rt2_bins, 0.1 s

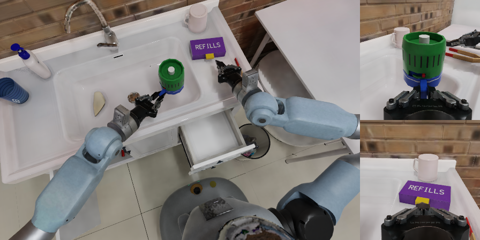R 586 -223 641, 90 3 -43, 4 -100 0, 0. L 531 21 638, 51 -74 -43, -82 -57 0, 14. Camera 201 73 1339, 28 -10 -95, -34 -94 0

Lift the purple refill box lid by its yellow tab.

0 127 128 121 128 128 128 255 128 128 128 128 128 128 255
